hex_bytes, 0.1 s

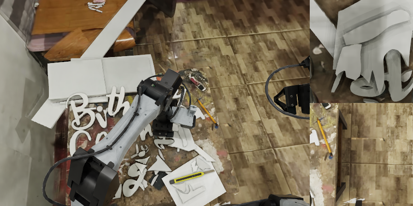R 368 488 253, -10 88 47, 98 1 17, 98. L 52 706 255, 27 96 -2, -16 3 -99, 83. Camera 800, 0 90 43, 100 0 0

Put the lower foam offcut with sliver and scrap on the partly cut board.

8008008008008008000007FD7F182F7ED7F9827287
